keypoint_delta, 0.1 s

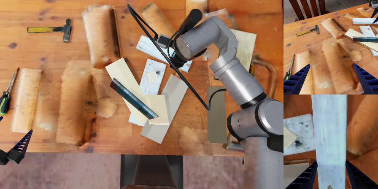R 112 773 221, -18 98 10, 45 0 90, 63. L -413 552 -49, 31 59 75, 92 0 -38, 103. Camera 833, -4 100 8, 100 4 0

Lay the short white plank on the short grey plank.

R498464501516499536480499464
